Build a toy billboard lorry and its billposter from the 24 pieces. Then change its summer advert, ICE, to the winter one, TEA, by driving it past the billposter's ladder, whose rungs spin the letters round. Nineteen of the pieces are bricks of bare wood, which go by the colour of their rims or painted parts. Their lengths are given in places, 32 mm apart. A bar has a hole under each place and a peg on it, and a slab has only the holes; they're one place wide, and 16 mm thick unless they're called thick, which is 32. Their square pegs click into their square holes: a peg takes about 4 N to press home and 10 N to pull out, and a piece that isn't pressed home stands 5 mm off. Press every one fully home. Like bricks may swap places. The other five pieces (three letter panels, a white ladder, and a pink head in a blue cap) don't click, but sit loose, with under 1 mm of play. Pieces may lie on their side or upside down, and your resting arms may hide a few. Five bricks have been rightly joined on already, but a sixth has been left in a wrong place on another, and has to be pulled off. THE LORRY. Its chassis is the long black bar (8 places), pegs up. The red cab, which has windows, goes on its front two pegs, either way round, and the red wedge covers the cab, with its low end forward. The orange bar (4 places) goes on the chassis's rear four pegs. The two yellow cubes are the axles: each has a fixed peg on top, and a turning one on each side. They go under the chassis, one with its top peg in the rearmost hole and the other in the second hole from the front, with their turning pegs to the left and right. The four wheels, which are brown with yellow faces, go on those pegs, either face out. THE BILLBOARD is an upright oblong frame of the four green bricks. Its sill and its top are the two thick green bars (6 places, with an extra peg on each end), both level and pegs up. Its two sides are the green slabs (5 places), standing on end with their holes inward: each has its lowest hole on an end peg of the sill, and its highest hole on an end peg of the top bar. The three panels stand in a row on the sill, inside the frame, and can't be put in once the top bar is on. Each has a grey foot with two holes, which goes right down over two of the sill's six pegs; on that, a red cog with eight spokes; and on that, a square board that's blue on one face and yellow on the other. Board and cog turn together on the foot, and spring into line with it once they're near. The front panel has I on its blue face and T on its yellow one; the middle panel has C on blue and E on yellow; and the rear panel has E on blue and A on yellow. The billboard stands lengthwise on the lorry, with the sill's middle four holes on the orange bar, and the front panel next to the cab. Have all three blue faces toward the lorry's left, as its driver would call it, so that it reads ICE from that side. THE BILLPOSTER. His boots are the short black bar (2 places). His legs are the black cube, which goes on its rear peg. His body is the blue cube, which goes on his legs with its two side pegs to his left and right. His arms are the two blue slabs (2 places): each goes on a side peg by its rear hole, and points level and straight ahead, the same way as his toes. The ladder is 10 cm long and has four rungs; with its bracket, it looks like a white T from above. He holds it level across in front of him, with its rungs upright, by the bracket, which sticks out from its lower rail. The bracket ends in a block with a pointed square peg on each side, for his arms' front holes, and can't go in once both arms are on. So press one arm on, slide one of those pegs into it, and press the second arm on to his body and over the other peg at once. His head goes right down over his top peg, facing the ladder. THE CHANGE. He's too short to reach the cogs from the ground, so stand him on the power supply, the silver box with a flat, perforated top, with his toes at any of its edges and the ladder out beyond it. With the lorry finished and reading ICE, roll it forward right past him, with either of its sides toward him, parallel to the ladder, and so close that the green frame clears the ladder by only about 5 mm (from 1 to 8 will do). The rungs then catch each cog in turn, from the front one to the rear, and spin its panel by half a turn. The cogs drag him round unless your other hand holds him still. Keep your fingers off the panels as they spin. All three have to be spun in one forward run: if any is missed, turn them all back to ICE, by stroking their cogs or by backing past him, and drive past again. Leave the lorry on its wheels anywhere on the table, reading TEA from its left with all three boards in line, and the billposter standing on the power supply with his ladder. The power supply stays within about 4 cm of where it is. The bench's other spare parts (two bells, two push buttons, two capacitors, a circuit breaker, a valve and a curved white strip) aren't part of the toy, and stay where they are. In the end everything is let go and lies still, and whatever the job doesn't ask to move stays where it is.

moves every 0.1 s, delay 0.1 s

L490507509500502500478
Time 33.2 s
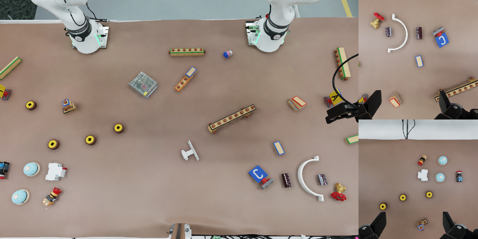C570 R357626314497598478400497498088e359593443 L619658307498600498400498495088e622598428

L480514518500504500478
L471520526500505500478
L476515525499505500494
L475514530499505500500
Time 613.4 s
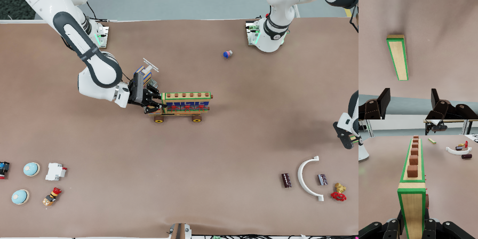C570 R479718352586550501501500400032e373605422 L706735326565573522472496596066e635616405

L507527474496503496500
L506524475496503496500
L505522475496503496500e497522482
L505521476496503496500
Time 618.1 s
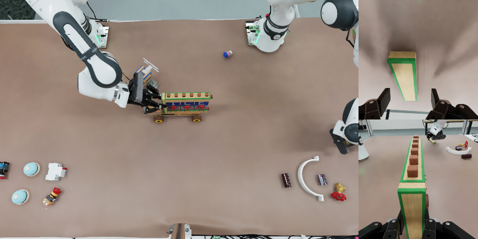C570 R479718352586550501501500400032e373605422 L715753323567572518474500597066e638628397

L513512496
L511510495
L509508494
L508506493
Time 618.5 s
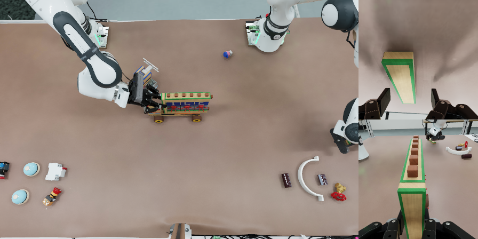C570 R479718352586550501501500400032e373605422 L717754324567572519474499597066e639629396

L507505492
L506505493
L504505495
L502503497
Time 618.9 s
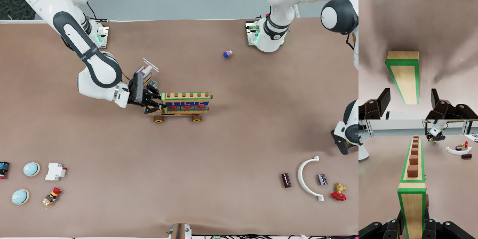C570 R479718352586550501501500400032e373605422 L719755322568571518474500597066e639631395

hold
L498498500
L498497501
L498498502
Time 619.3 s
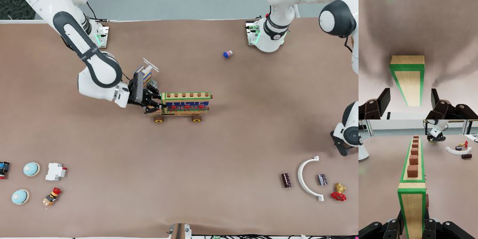C570 R479718352586550501501500400032e373605422 L719756321569570518475500597066e639632394

L499498503
L499498504
L499498503
L498499503
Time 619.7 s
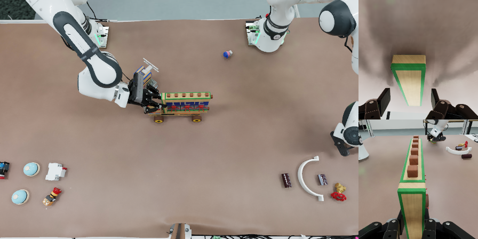C570 R479718352586550501501500400032e373605422 L719756321569570518474501597066e639632394

L498499503
L498499503
L498499503500500501460
L498498503500500501460
L498499503500500501460
L498499503500500501460
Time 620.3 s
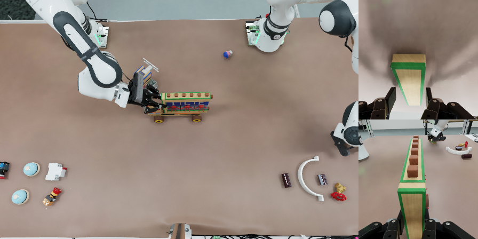C570 R479718352586550501501500400032e373605422 L719756321569570518474501597035e639632394

L498500502500500501465
L498501501500500501470
L499501500500500501470
L499501499500500501470
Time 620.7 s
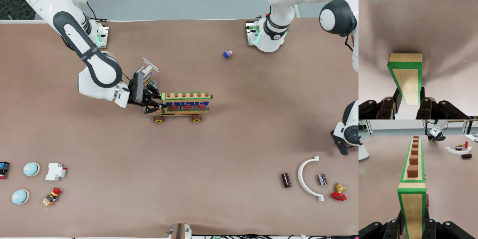C570 R479718352586550501501500400032e373605422 L719755322569570518474500597031e639631395

L499501498
hold
hold
hold
hold
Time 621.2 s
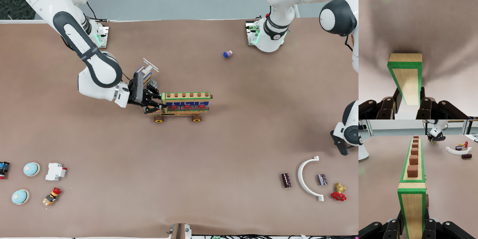C570 R479718352586550501501500400032e373605422 L718755322568571518474500596031e639631395

hold
L501488499
L500475499
L488466501501501503490
L476462504501501506490
L467462510502501508490
L461465513502501509490
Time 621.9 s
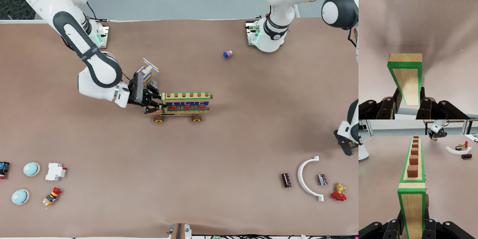C570 R479718352586550501501500400032e373605422 L714747320565574516475501597031e638625399

L458468515502501510490
L457471516502501510490
L467478515502500508490
L467478515502500508490
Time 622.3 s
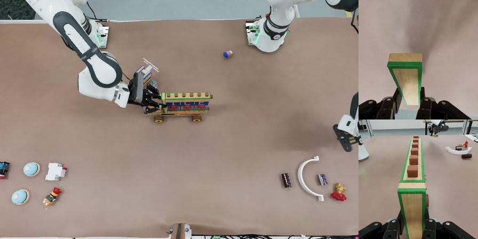C570 R479718352586550501501500400032e373605422 L702737321557581515476499597031e636616406

L466478515502500508490
L462477514502501509490
L469480513502501507490
L467479514502501508490
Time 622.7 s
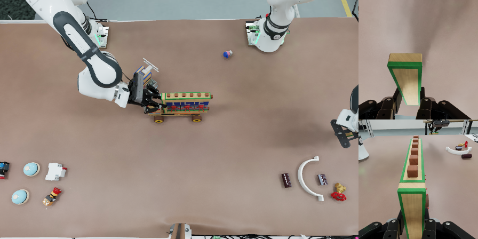C570 R479718352586550501501500400032e373605422 L691731322549586514477497597031e634610412

L465480514502501509490
L460480514502501510490
L468483513502501508490
L466485513502501508490
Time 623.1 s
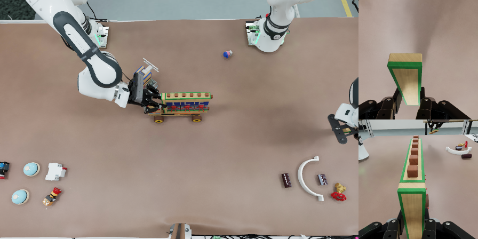C570 R479718352586550501501500400032e373605422 L680726324541590513478495598031e632605417

L463487514501501509490
L458488514501501511490
L466490513502500509490
L465491514502501509490
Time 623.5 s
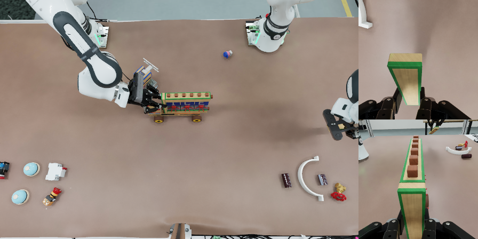C570 R479718352586550501501500400032e373605422 L668722325531594512480494598031e631602422

L463493513501501509490
L458495513501501511490
L466496512501501509490
L465497512501501509490
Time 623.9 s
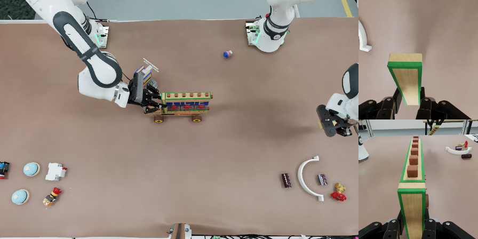C570 R479718352586550501501500400032e373605422 L657721326523597511481493598031e629600425

L462498512501501510490
L457499512500501511490
L465499511500501509490
L465499510500501509490
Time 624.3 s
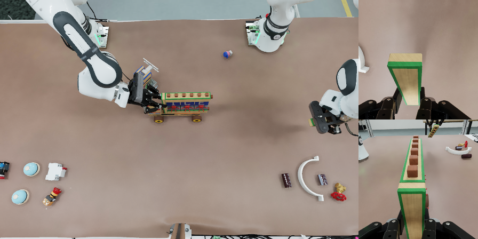C570 R479718352586550501501500400032e373605422 L645720328512599511483491598031e628598428

L462499510499501510490
L457500509499502511490
L465500508499502509490
L464500508499502509490
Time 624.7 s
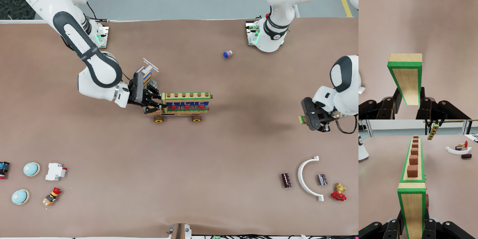C570 R479718352586550501501500400032e373605422 L631720330500599510486490598031e626597430

L462500507498501510490
L457500508498501511490
L465500507498501509490
L463500508498501509490
